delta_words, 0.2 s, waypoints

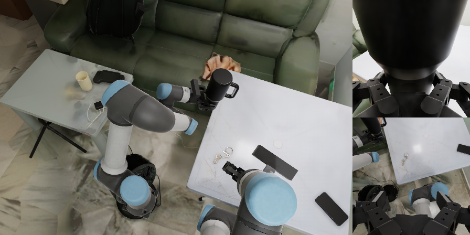R 186 700 189, 13 93 35, 81 11 -58, 85. L 185 1188 747, 87 47 14, 14 3 -99, 72. Camera 1645, 0 88 47, 100 0 0

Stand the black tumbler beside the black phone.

R near 1 tipaway 0 L right 12 up 5 near 30 cw 3 close 23
